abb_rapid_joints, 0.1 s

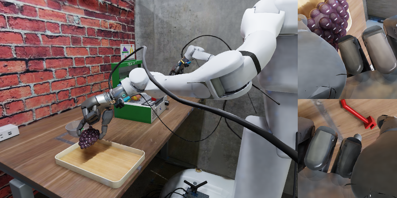R joints -48 -39 9 -105 -47 -45 58, 570 -452 149, 20 44 -87, -54 80 28, 36, tips -21 -133 248, -19 -178 249, -3 -137 150, 18 -140 143, 34 -152 127. L joints 50 64 27 -107 73 36 -41, 532 526 87, -9 52 -85, 86 48 20, 66, tips -53 130 240, -55 209 239, -19 146 142, 0 150 131, 19 159 122. Camera 42 970 418, 45 -85 -28, -88 -47 0
T_ROB_R: MoveAbsJ [-48.4,-38.8,9.1,-105.3,-46.7,-44.9,58.0], vmax, fine, tool0;
T_ROB_R: g_MoveTo 35.8;
T_ROB_R: Set_thumb [-20.8,-133.5,248.0];
T_ROB_R: Set_index [-18.7,-178.5,249.0];
T_ROB_R: Set_middle [-3.4,-137.3,150.1];
T_ROB_R: Set_ring [18.3,-139.8,142.8];
T_ROB_R: Set_little [34.0,-151.7,126.8];
T_ROB_L: MoveAbsJ [49.9,64.0,26.9,-106.9,72.9,36.3,-41.5], vmax, fine, tool0;
T_ROB_L: g_MoveTo 65.5;
T_ROB_L: Set_thumb [-52.7,129.5,240.2];
T_ROB_L: Set_index [-55.3,209.2,239.2];
T_ROB_L: Set_middle [-19.1,145.7,141.9];
T_ROB_L: Set_ring [-0.2,150.5,131.5];
T_ROB_L: Set_little [18.9,159.0,122.3];

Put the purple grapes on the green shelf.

T_ROB_R: g_MoveTo 34.8;
T_ROB_R: Set_thumb [-21.1,-132.8,248.2];
T_ROB_R: Set_index [-18.7,-178.3,248.9];
T_ROB_R: Set_ring [18.3,-139.9,142.7];
T_ROB_L: MoveAbsJ [48.2,64.3,26.7,-114.6,74.7,36.4,-47.3], vmax, fine, tool0;
T_ROB_L: g_MoveTo 22.5;
T_ROB_L: Set_ring [-0.1,150.4,131.5];
